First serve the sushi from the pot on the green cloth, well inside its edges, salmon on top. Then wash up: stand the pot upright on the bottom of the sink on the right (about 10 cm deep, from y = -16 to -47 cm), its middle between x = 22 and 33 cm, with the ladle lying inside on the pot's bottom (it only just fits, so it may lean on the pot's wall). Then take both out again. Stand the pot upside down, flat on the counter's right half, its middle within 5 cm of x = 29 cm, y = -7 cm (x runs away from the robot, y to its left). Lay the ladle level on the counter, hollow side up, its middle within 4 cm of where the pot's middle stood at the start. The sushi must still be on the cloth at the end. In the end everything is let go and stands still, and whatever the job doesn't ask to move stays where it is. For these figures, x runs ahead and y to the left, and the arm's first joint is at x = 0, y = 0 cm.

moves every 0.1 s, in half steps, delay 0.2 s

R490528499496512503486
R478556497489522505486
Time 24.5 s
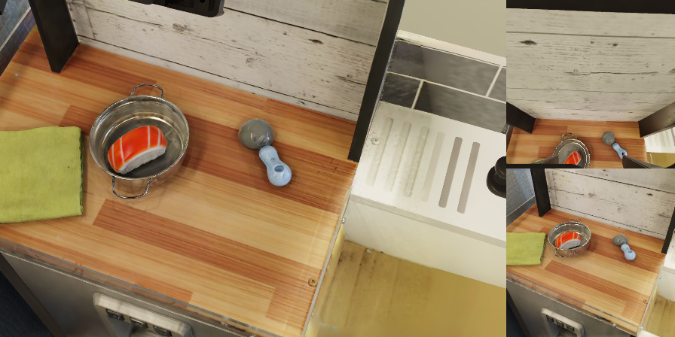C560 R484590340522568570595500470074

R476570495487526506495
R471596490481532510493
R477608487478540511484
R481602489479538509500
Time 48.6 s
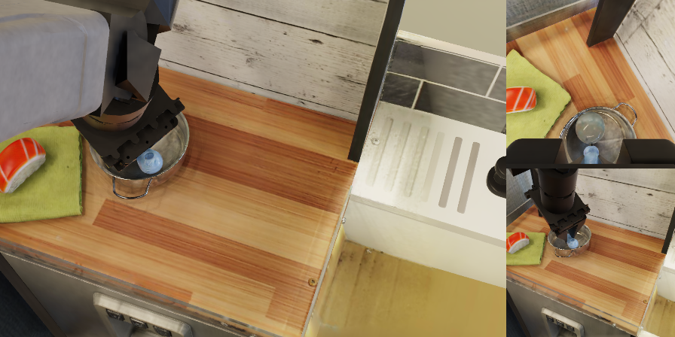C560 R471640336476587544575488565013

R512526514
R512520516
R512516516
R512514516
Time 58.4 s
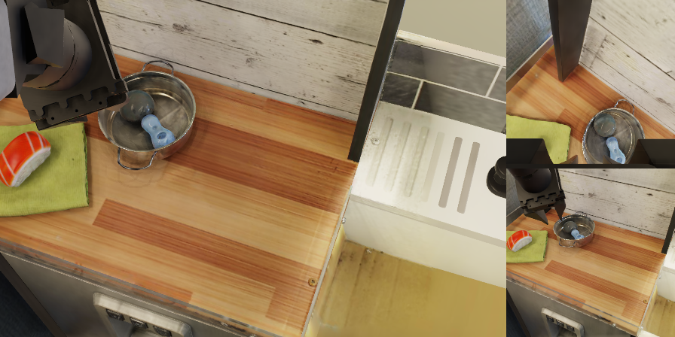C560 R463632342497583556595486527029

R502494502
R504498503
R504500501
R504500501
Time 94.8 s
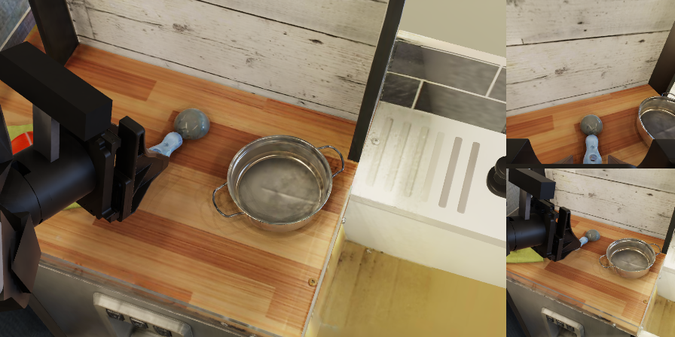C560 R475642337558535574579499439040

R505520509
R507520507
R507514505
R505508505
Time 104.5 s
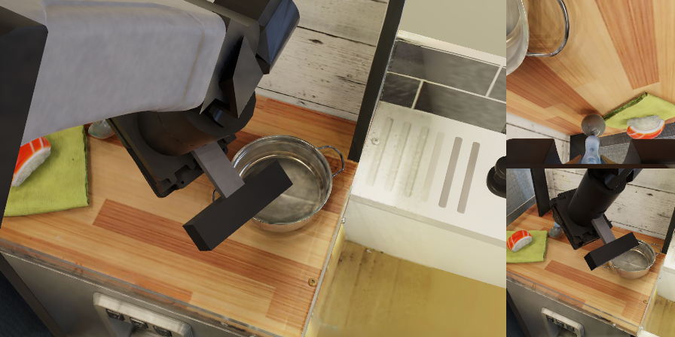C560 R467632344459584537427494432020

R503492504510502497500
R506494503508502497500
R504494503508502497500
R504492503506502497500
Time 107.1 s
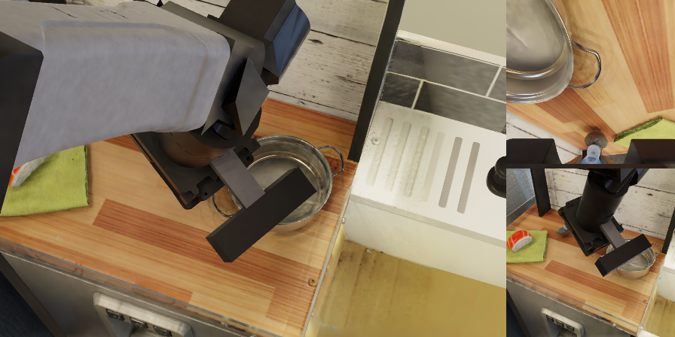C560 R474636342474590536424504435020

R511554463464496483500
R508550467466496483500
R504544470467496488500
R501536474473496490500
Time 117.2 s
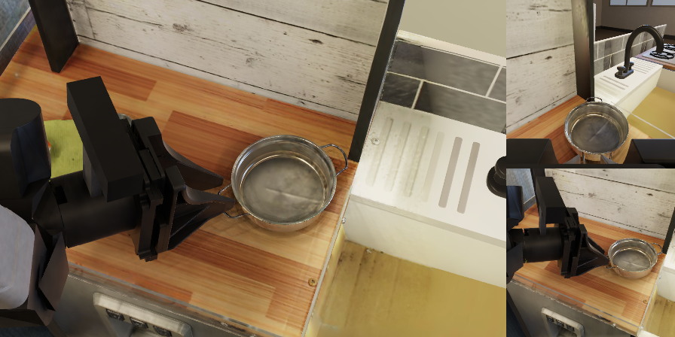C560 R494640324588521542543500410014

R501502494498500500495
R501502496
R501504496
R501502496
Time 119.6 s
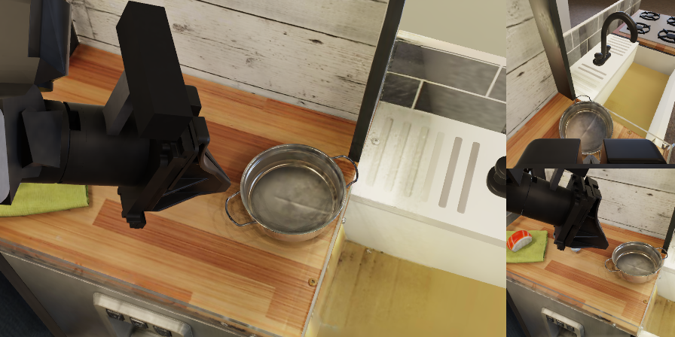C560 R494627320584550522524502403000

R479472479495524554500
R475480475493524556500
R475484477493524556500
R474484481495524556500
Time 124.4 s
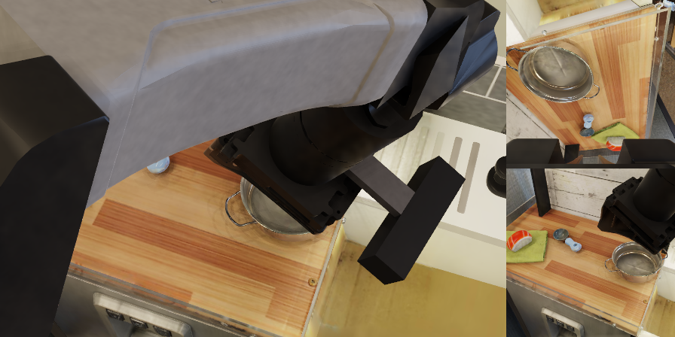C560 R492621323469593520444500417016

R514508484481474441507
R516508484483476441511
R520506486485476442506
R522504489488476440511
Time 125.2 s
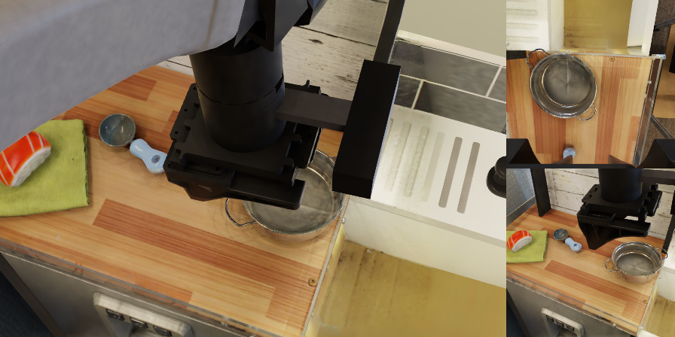C560 R490627320511599500472503404042

R527494497498478439500
R528492502502478440500
R528490504504478438500
R528488506508478439500
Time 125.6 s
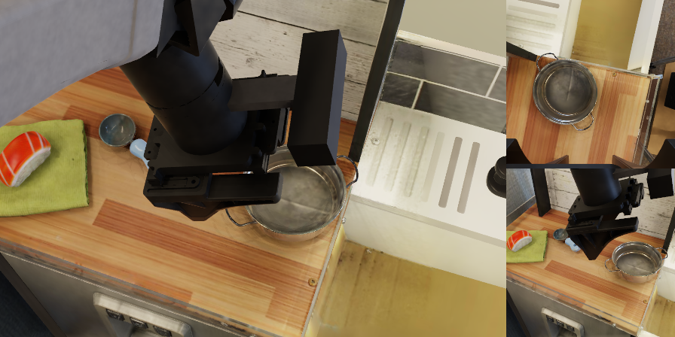C560 R490630318534594497487502401050

R525486507510478439500
R525484509514478439500
R524482513516478440500
R524480515518478438500
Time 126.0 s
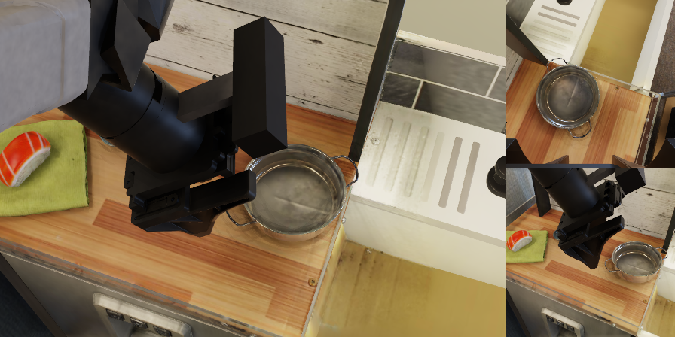C560 R490633316556583502502501400050

R524478519520478440500
R522476519522478440500
R519474521524478441500
R517470522525482449500
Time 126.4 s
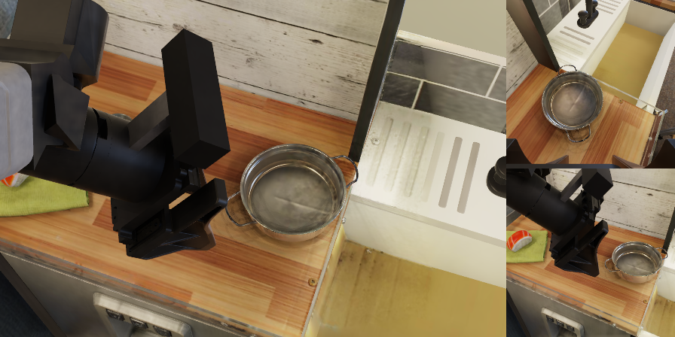C560 R490636315575564515520500402050

R517466526524486457500
R514462528525490463500
R511462526525490465500
R507468521521490466500
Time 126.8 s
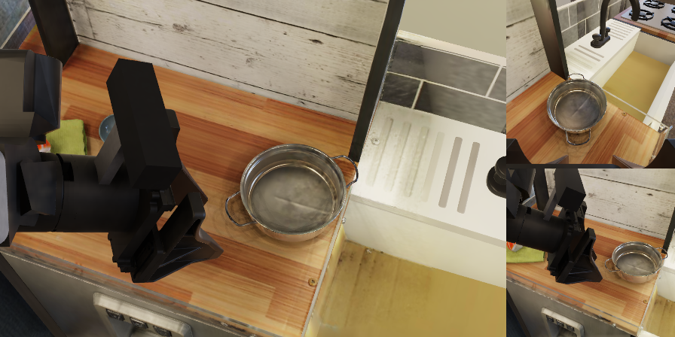C560 R491638315583549525530498405050

R506470517520490468500
R506470519520490470500
R504474517518490470500
R504474517515494478500
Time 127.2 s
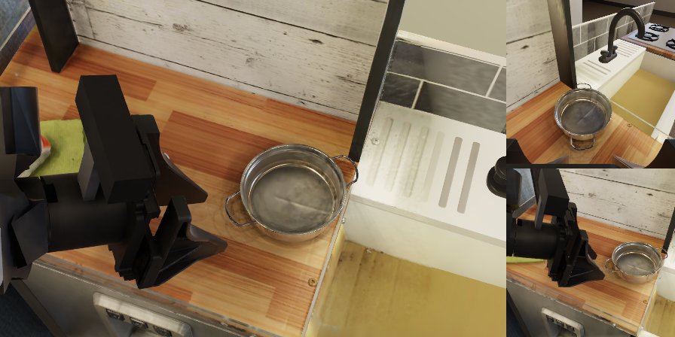C560 R491637316587536534537498407050

R504472517514498486500
R504468519515502492500
R502474512513502494500
R501482506509502495500
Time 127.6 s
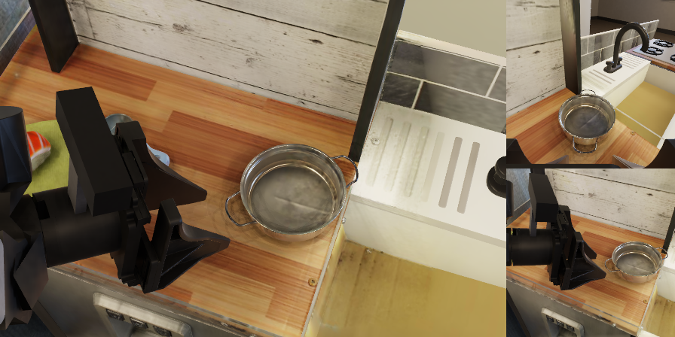C560 R492637317588527539542496409050

R502484502507502495500
R500490500504502497500
R500494498
hold
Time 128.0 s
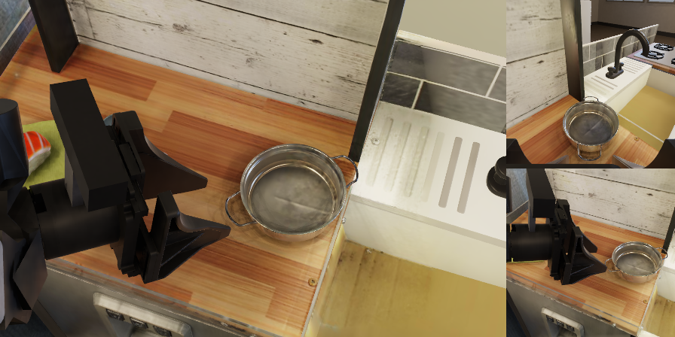C560 R492635318589524540541499409050

hold
hold
hold
hold
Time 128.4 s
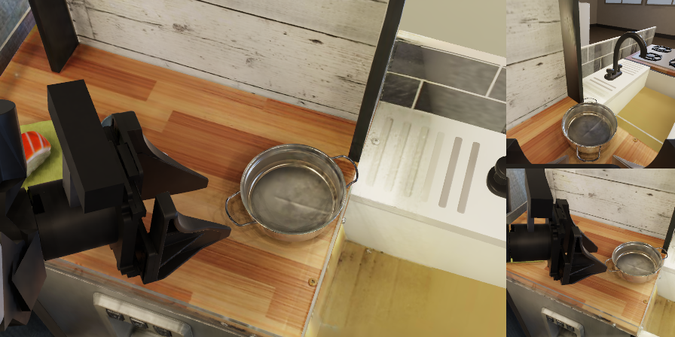C560 R492634318589523539541499409050

R509510507
R517520510
R517522510500502502500
R519526513
R516520518
R516522518
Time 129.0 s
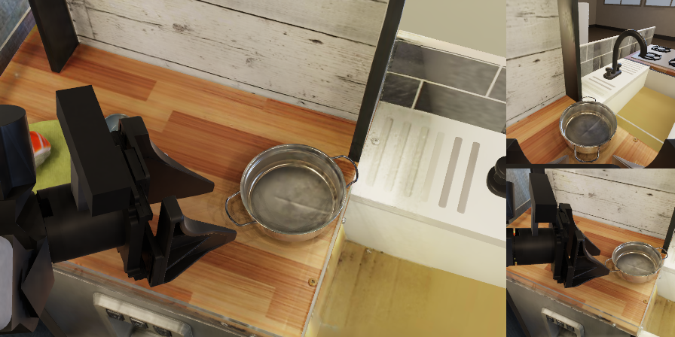C560 R493636318590522538540498408050

R514520518
R510514515
R510514513
R513518512
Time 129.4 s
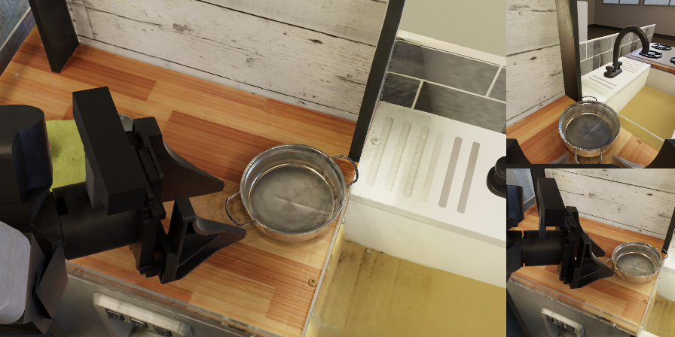C560 R495639320590522538539499408050

R515520510
R511518508
R505512507
R503510506
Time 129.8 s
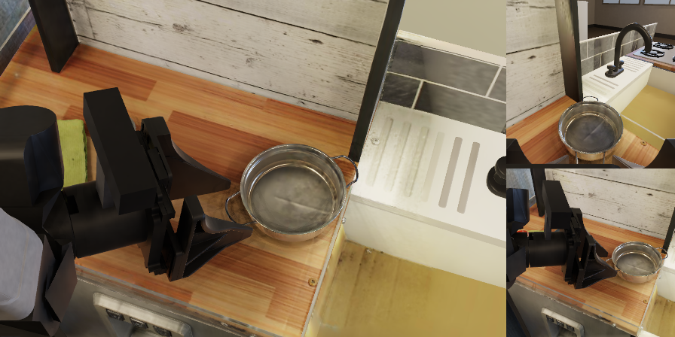C560 R497640321590522538539499408050

R504512503
R504514501
R504514501
R502512500
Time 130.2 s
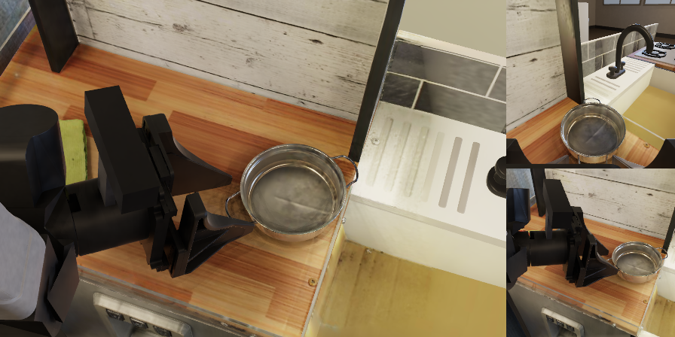C560 R497640321590521539540501408050

R502506502
hold
hold
hold
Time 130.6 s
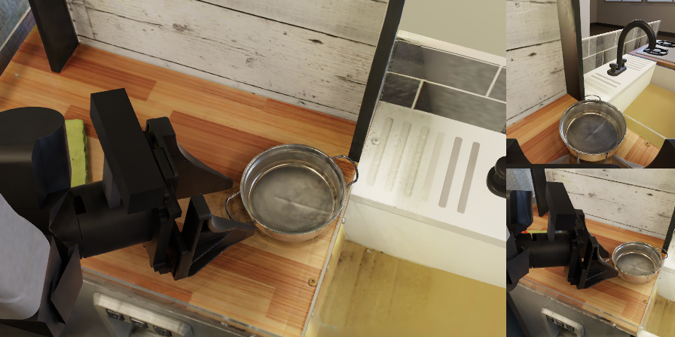C560 R497641321589523539540500409050

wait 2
R500500500500502500493
R500500500500502500493
R500500500500502500487
R500500500500500500487
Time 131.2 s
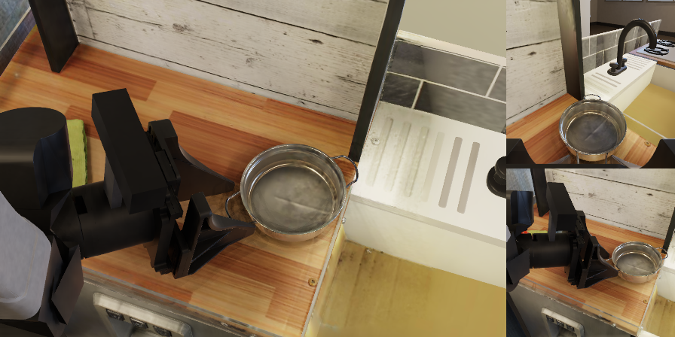C560 R497641321589524539541500409043

R500500500500500500487
R500500500500500500487
R500500500500502500493
R500500500500500500487
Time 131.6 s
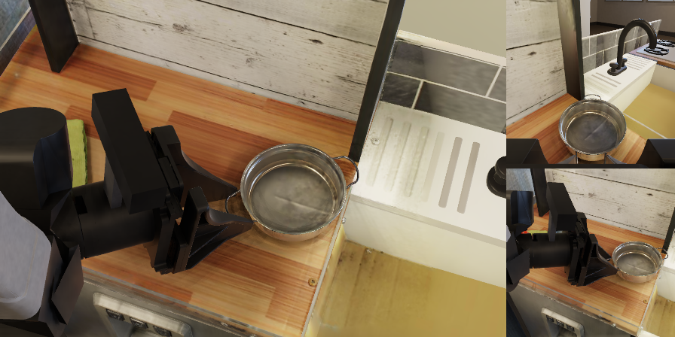C560 R497641321589524539541500409033

R500500500500500500493
R500500500500500500493
R500500500500500500493
hold
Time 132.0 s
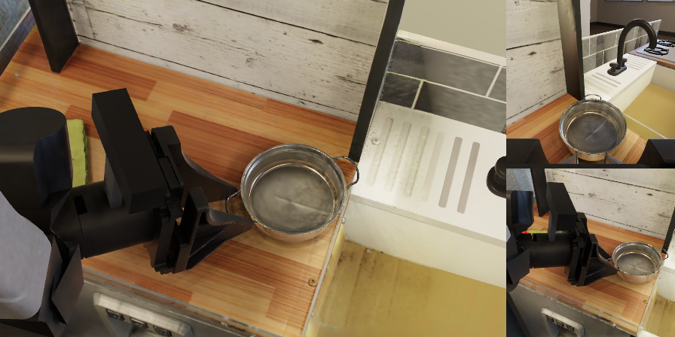C560 R497641321589524539541500409032

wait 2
R500492500
R500486500
R500474500500502502490
R498464498501504504490
R498456500503506506490
R498460498501506506490
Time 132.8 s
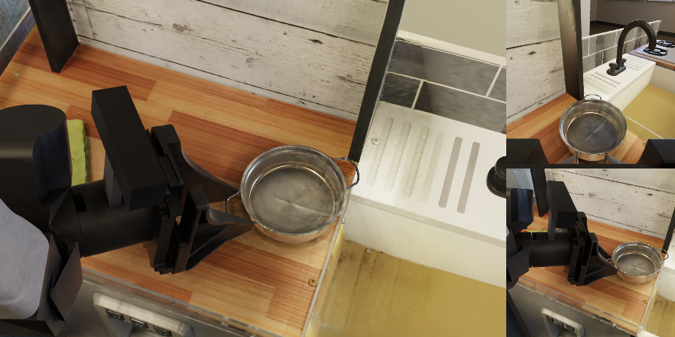C560 R497640321589524539540499409032

R497470490497506508490
R498474484493508507490
R496478481494510511490
R494480483496512514490
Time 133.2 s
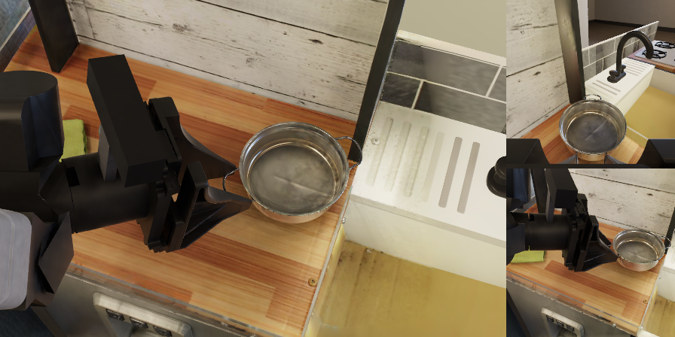C560 R497633322589527537538502408032

R494484483498514516490
R495488479498514518490
R493490477497516520490
R491488479499516522490
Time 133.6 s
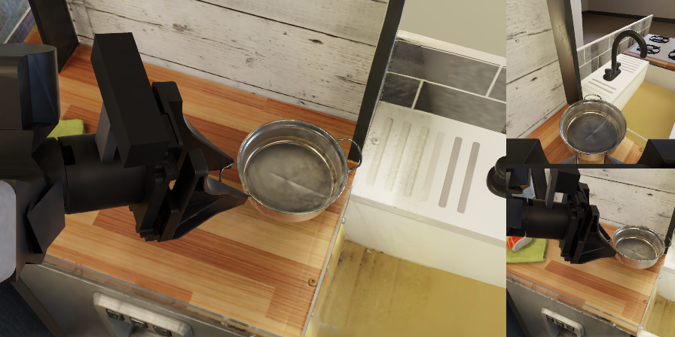C560 R496630322589532533534504406032

R490488481501516524490
R489488478501516526490
R489488478501518526490
R487486478501518526490
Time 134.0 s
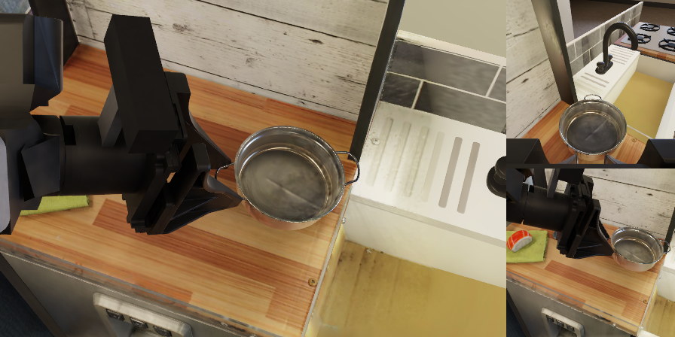C560 R495628320588541525526505404032

R486486480503518527490
R487488478501518526490
R483486476500522534490
R479482473499526540490
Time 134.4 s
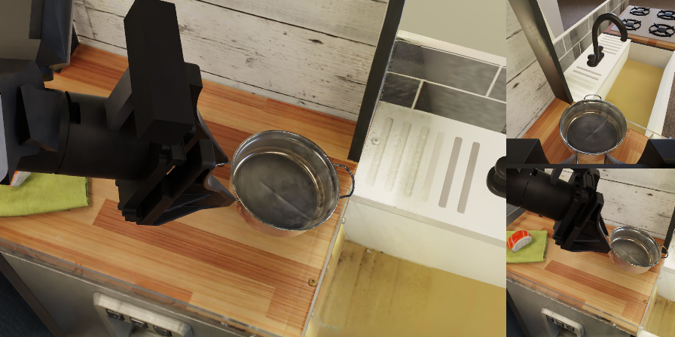C560 R494625319584550518517508402032

R477482473498530546490
R474486468496530548490
R468490464493530552490
R464490463493530552490
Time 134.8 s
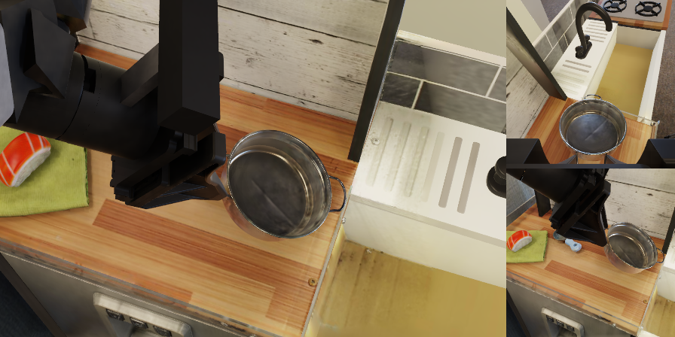C560 R493620317575566508500512401032

R466488467495532552490
R465488471499532552490
R469488478501534553490
R468488482505534553490
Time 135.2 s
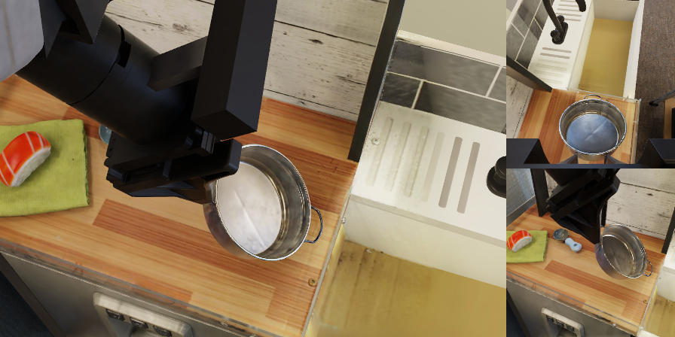C560 R491617315561579498484510402032

R471490490509532552490
R472492496512530548490
R475494503514530546490
R479494509517530543490
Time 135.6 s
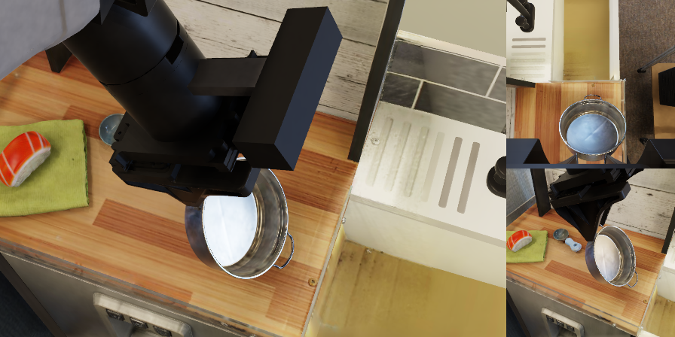C560 R490615312540591492464507407032

R484494514521530541490
R487494519523530541490
R491494525527532540490
R494494529529532540490
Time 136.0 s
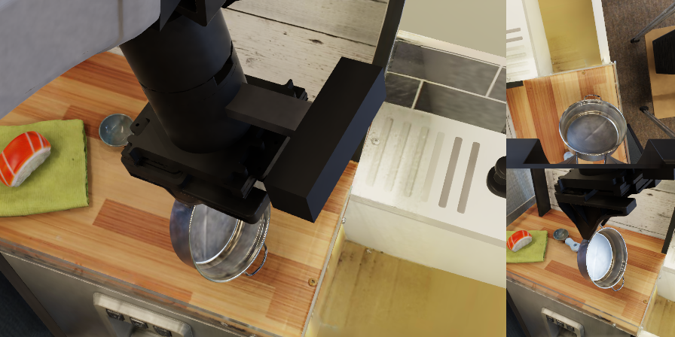C560 R490614312519598494446505416032

R496492534531534538490
R499492538532534536490
R501494542534534535490
R504496545534534535490
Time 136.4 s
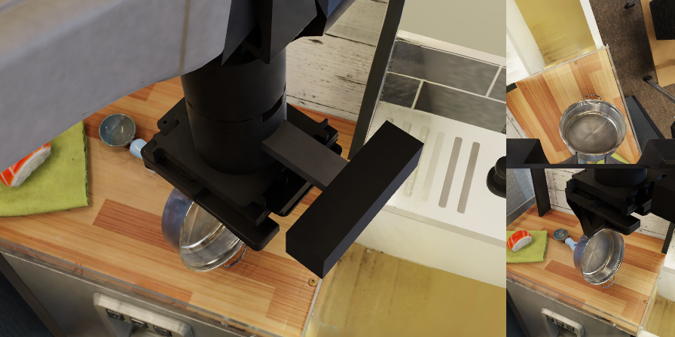C560 R491614314503600502433503426032

R506500543538532533490
R507506541538532533490
R503514539541528529490
R503514537541524526490
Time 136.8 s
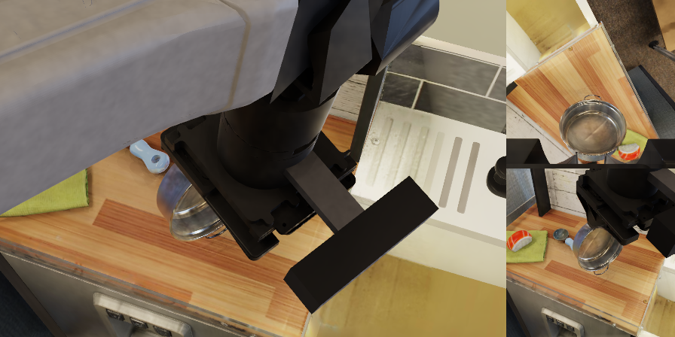C560 R492614317487597518419500441032

R503512537538520521490
R508506535538518517490
R509504536539518513490
R510506532539518513490
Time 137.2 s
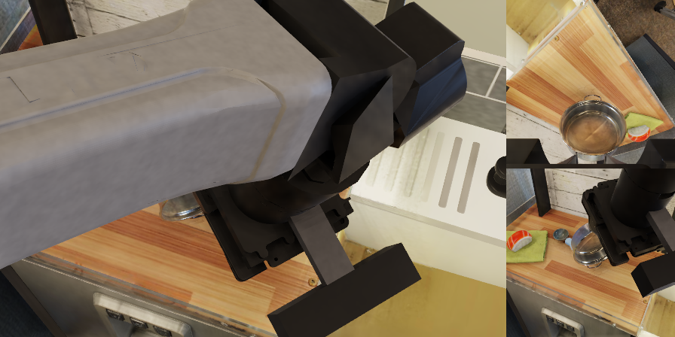C560 R492617319478593531414496450032

R509502525531512508490
R507494523524508503490
R507490521518504498490
R504492515514502498490
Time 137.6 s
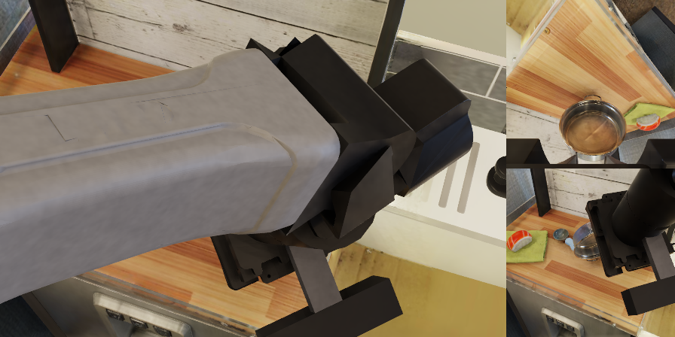C560 R493619321475587543410495457032

R501496510512502500490
R499498508510502499490
R499498506508502499490
R501494504506502499490
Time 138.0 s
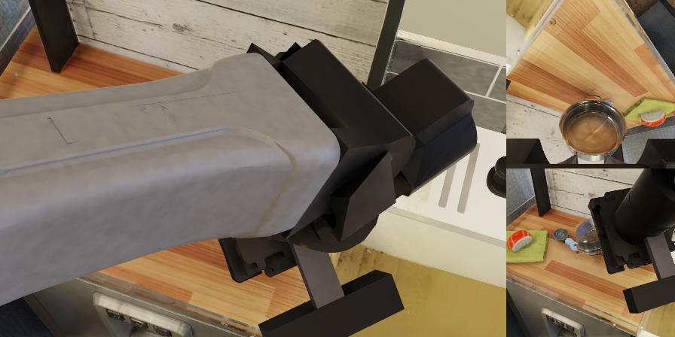C560 R493618323475585547410497457032

R504492503
R502492500
R500494500
hold
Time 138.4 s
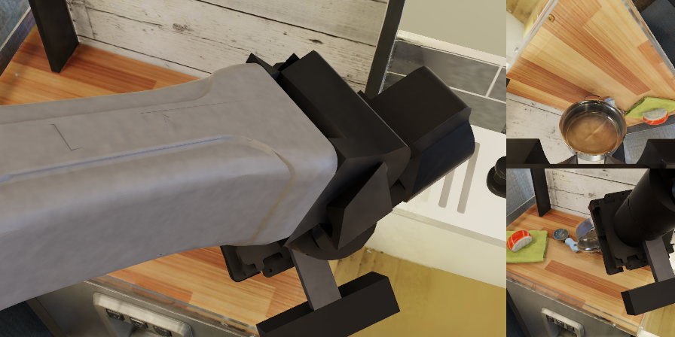C560 R493618324475583550409498458032

hold
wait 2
R501520494498498500505
R504538488
R512548469
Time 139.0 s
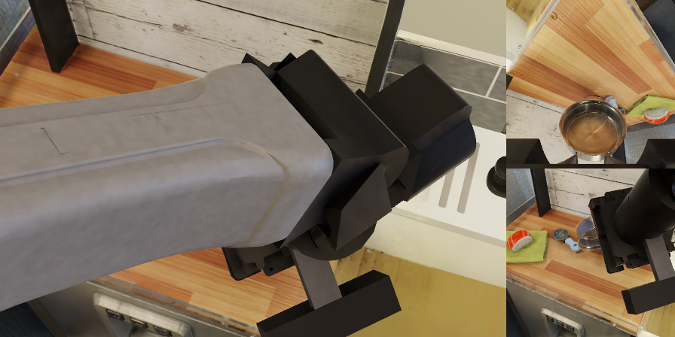C560 R493618324476583551409499458032

R524552453
R529558447
R528572443496494497500
R519582446492492497500
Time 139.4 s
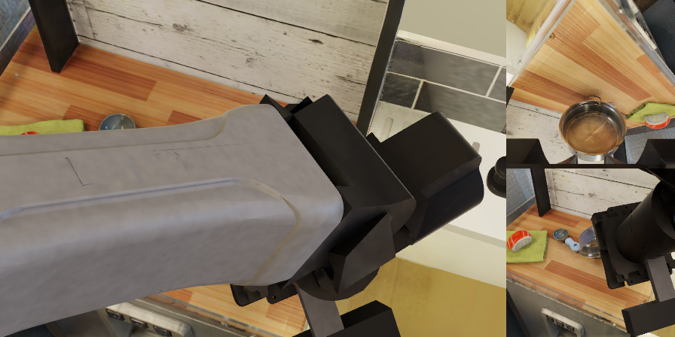C560 R496621320477581553408499461032

R514584451488490496500
R509580459489488494500
R506562471489488494500
R503558474489490494500
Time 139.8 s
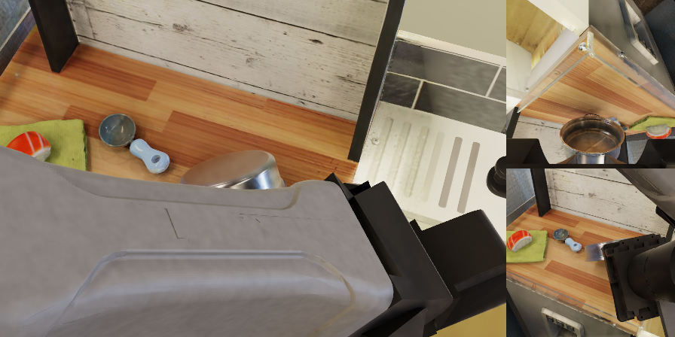C560 R499628313476580556407499462033

R503554478488492496500
R503556476488494496500
R503554476486494498500
R503552478486494498500
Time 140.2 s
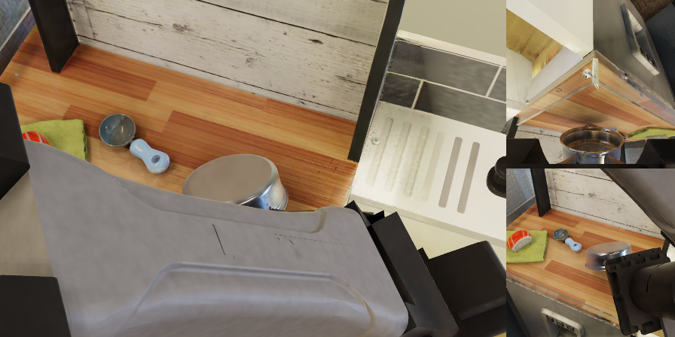C560 R500632311476580556408501460033

R503550478488494498500
R503550478488494498500
R501546480488494498500
R500540482488494498500
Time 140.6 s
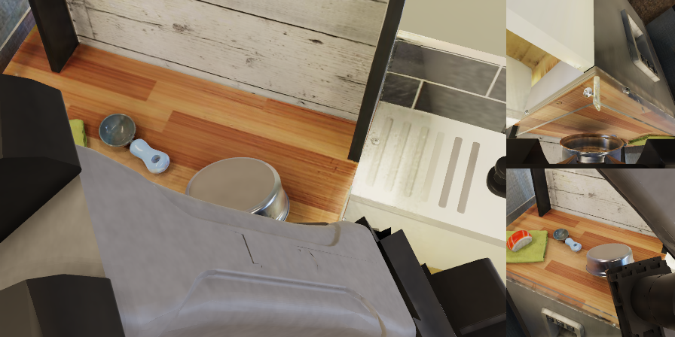C560 R501635310477580555408501460033

R500536484488494498500
R498534484488496500500
R498532484488496500500
R498532484488496500500
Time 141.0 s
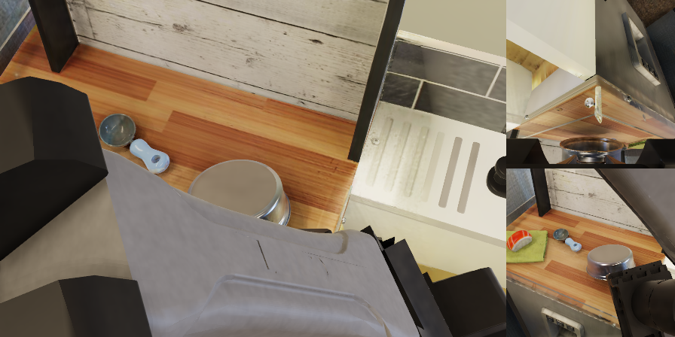C560 R501637310477580555409501460033

R498532486488496500500
R498528486490496501500
R497518490492496501500
R497508494
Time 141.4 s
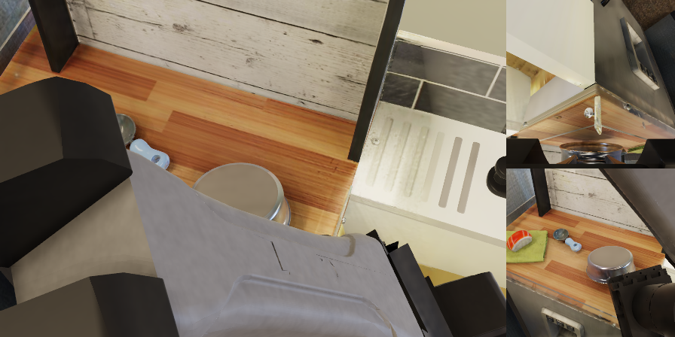C560 R501639309476582553409500459033

R496502497
hold
R498496502
R498496502
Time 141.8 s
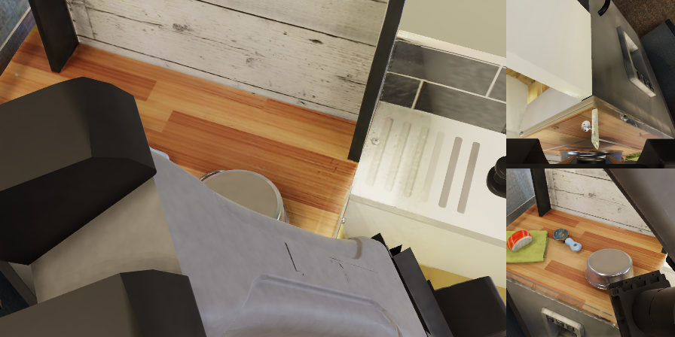C560 R501641308476583550409499458033

R498496502
R498496502
R498496502
R498496502
R498496502
R500496502
R499496504502500500520
R500498502502500500520
R500498502502500500515
R500498502
